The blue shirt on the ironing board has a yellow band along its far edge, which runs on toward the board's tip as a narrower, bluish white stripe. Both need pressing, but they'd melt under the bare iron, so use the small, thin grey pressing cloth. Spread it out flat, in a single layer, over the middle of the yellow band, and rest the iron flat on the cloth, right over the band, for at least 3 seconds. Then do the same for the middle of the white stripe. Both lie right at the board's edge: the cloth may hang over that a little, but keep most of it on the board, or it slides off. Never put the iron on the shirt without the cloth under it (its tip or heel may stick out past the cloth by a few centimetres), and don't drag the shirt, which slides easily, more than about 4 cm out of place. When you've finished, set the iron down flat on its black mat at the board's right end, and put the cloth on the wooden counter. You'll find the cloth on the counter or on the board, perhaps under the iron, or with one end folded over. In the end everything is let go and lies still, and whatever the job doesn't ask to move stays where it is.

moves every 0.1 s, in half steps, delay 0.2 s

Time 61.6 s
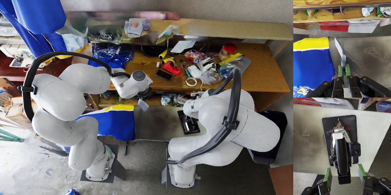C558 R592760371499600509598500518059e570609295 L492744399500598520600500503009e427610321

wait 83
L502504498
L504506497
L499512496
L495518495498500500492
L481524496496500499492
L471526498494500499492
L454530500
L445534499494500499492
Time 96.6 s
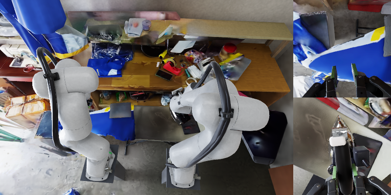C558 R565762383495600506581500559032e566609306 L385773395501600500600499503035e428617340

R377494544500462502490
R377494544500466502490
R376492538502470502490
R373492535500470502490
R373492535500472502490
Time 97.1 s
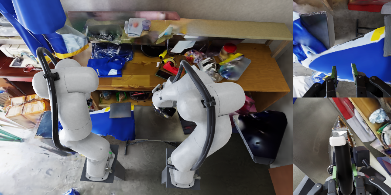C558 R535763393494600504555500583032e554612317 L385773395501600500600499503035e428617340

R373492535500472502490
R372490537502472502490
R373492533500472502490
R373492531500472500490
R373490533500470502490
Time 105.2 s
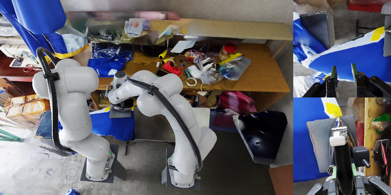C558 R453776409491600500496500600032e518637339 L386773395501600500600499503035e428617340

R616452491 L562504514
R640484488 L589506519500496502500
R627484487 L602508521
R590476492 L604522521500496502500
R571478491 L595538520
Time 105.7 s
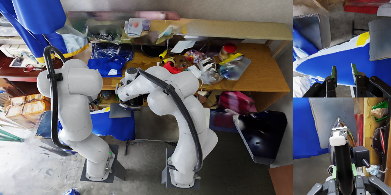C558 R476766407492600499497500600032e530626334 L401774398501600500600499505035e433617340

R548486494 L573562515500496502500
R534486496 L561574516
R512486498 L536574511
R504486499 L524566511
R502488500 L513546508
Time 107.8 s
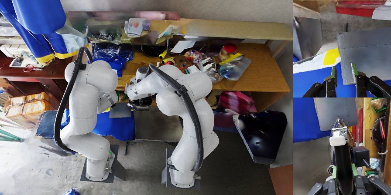C558 R491763406492600500496500600032e538620330 L425795402500600500600500507035e444631358

L500532500
L502526502
L500518502
L498506502500500500465
L498502500498500500465
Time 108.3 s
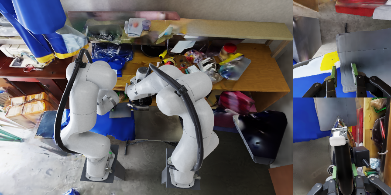C558 R491763406492600500496500600032e538620330 L425801402501600500600499508035e441636363

L500502500498500500468
L502502498498500500478
L504502497500500500488
L504502497500500500492
L502502498500500500492
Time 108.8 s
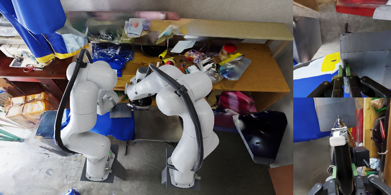C558 R491763406492600500496500600032e538620330 L425802402500600500600500508009e441636364

L500502498500502500492
hold
hold
hold
hold
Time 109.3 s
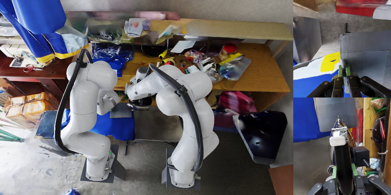C558 R491763406492600500496500600032e538620330 L425802402500600500600500508009e441636363

L491488495
L483476492
L457458481500498500492
L442448475500496498492
L417464464500492498492
L406482460500490500492
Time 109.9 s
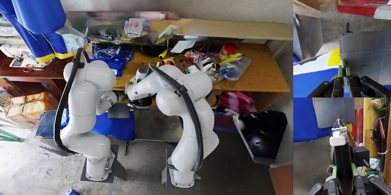C558 R491763406492600500496500600032e538620330 L420797400500600500600500509009e439633361

L398496457500490500492
L404494460500490500492
L409498466502490500492
L413504469502492500492
L422516476
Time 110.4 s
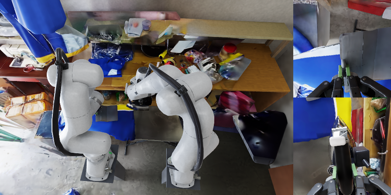C558 R491763406492600500496500600032e538620330 L395794390500600499598500518009e426629358

L425522482
L434526486
L438524490
L457518496e454516504
L471512496e466510500
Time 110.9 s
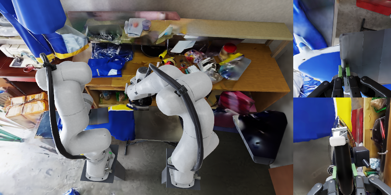C558 R491763406492600500496500600032e538620330 L376799384501600499598499521009e412633360

L490502499
hold
hold
hold
hold
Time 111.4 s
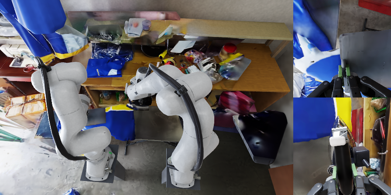C558 R491763406492600500496500600032e538620330 L372801383501600500598499521009e407636361

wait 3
L498498500500498500527
L500498500500498500527
R488500500 L500500500500500500525
R475500497 L502500500500500500516
R447502495500496500490 L500484498500500500506
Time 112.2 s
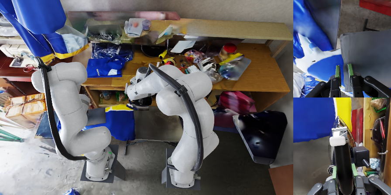C558 R490763406491600500496500600032e537620330 L371801383500600500598500522024e407635361

R431504495 L500470498
R404504492500494500490 L490438497
R390502492500492500490 L479420495
R380502491500492500490 L440416486
R376504492500494500490 L406426476
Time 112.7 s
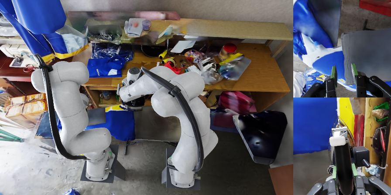C558 R473763404491600500492500600032e531623331 L369793383500600500598500521035e411630357

R378504494500494498490 L379444471
R378504492500494498490 L382452479
R376502492500492498490 L405462486
R376504492500492500490 L422470486
R378504492498494500490 L450482490
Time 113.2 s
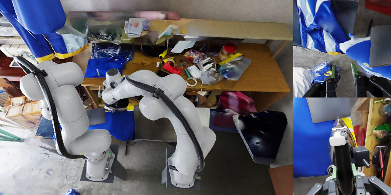C558 R441763401491600499486499599032e518633333 L344776378500600500598500522035e410622346

R376504494500494500490 L467490494
R384514495500494498490 L488498498
R392524494500494498490 L494502499
R421542494 L498502498
R441548500
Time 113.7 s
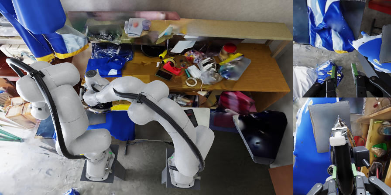C558 R410764398491600499479499598032e505648335 L335772377500600500598500521035e407622345

R466538502
R478528501
R490510501
R498504500
R502504502
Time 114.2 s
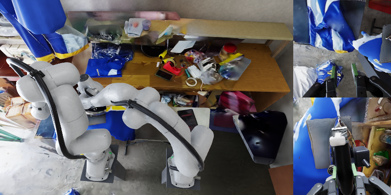C558 R399773397492600499478500598032e497663337 L335772377500600500598500521035e407622345

R502506500
R502506500
R500506500
hold
hold
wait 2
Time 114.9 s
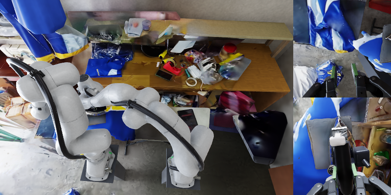C558 R399773397492600498478500598032e497664337 L335772377500600500598500521035e407623346

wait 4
R500508500
R500514500
R500516500
R500512500
R500510500
R498512500
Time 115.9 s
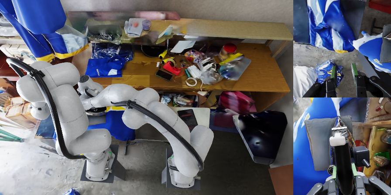C558 R399776397492600498478500598032e497665337 L335772377500600500598500521035e407623346

R498514500
R498512500
R502512500
R502512500
R502512498
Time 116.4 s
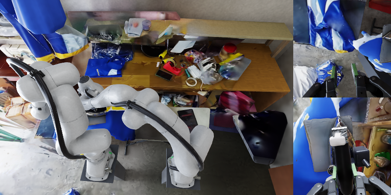C558 R398777397492600498478500598032e497666338 L335772377500600500598500521035e407623346

R502510498
R502510498
R502510498
R502510500
R502510500
R502510500
R502508500
R502508500
R502508500
R502508500
R502508498
R502508498
R502508498
R502508498
R502508498
R502508498
R502508498
R502508498
R502508498
R502508498
R502508498
R502508498
R502508498
R502508498
R502508498
R502508498
R502508498
R502508498
R502508498
R502508498
R502508498
R502508498
R502508498
R502508498
R502508498
R502508498
R502508498
R502494498
R502480498
R510450499
R518422500498502500490
R561418500498510500490
R597436499498518500490
R629474497500522500490
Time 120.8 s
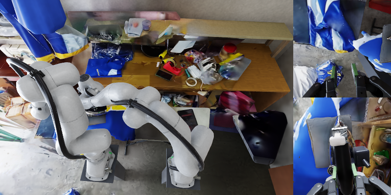C558 R401770397491600499480500598032e499659337 L335772377500600500598500521035e407623346

R629482497500522500490
R621478498500522502490
R623476496500522502490
R625478500500522502490
R625480500500524502490
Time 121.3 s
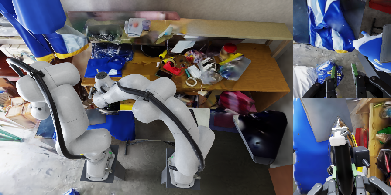C558 R432766397492600499499501600032e513637333 L335772377500600500598500521035e407623346

R623478500500524502490
R621478498502522502490
R623480496500522502490
R623480498500522502490
R623480502500522502490
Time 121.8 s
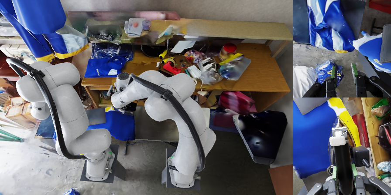C558 R464765397492600502520500598032e527624329 L335772377500600500598500521035e407623346

R621478502500522502490
R621482496500524502490
R620482494500524502490
R621484488500526502490 L514500502
R621484486500528502490 L529500504
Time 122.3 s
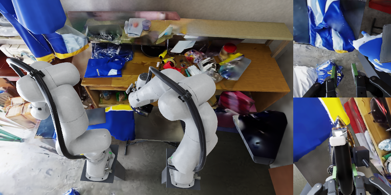C558 R500764397493600503542500591032e541616323 L335772377500600500598500521035e408622345

R619486484502530502490 L562500510
R616486481502530502490 L582498513
R618488475500532502490 L611498518500502500500
R617488473500534502490 L624496520
R617490469502534502490 L632496521500502502500
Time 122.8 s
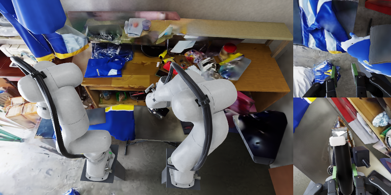C558 R529764392494600505563500577032e552612317 L348773380501600500598499521035e412620343

R615492467502534502490 L632496519
R614494463502536502490 L629500517500502502500
R614494463500538502490 L628502520
R614494465502538500490 L619520519
R614494461500538500490 L613534517502502500500
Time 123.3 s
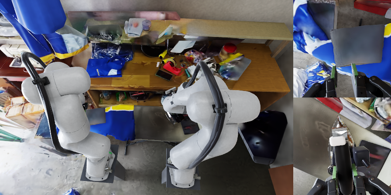C558 R563764382496600507587500549032e565609309 L385773386500600499598500519035e424616337

R606504464502532500490 L593558514
R601512467502528502490 L578570514
R574528476502518502490 L556576513
R554538485502508502490 L546572514
R528534496 L527552509
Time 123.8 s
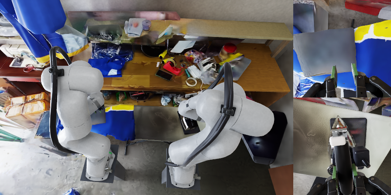C558 R587767372498600508597500525032e570610306 L407785389500600500598500518035e431620346

R520526501e461516570 L515534506
R520516499e477510543 L504510503
R510508499e491506521
R495498507
R491490511
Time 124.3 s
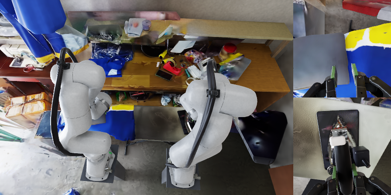C558 R594774369498600508597500524032e565612320 L413795391500600500598500518035e430629358

R497494506
R501496504
R501494506
R499494506
R498496502
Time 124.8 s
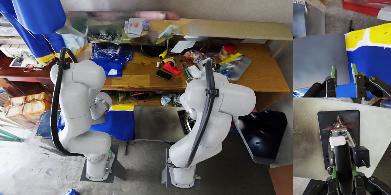C558 R594774370498600508597500523032e564612320 L413795391500600500598500518035e430629358

hold
hold
hold
hold
hold
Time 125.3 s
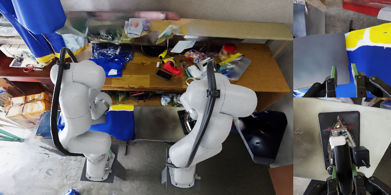C558 R594773370497600509597501523032e565612320 L413795391500600500598500518035e430629358

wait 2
R498508502498502498490 L504510501
R494516503 L506520503498504500500
R494520503 L507532505
R498516502 L503536506
R504510501 L501528504
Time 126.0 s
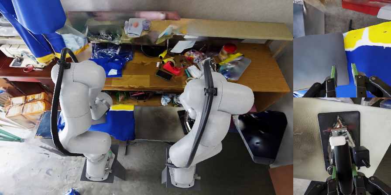C558 R593775370498600508597500522032e563613322 L414797391500600499599500516035e430630359

R502508500 L499520504
R498508500 L501510504502502500465
R498504500 L502506502500502500465
R498504500498502500527 L500502500500500500468
R498504500498502500527 L504502501500500500478
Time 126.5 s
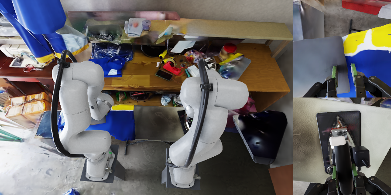C558 R593776371498600508597500522032e562615326 L414801391500600500599500515027e426635364

R498504500498500500527 L502502502500498500488
R497508490498498500518 L500504500500498500492
R499506490498500500509 L500504500500500500492
R500504498 L500502500500500500492
hold
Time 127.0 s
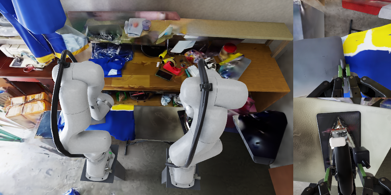C558 R593777371499600508598500522059e561615327 L414802391500600500599500516009e426635364

hold
hold
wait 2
R500486500 L500494500
R500472500 L500488500
R497444496 L500466498
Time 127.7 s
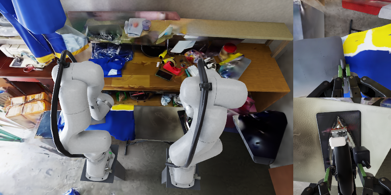C558 R593777371499600508598500522059e562615326 L414802391500600500599500516009e427634363

R495426495 L501448496
R498394502e566474292 L503422494
R497356506e544484252 L503412494
R504324516499502496513e524498239 L501392492
R521306519499502490513e505514257 L501378492
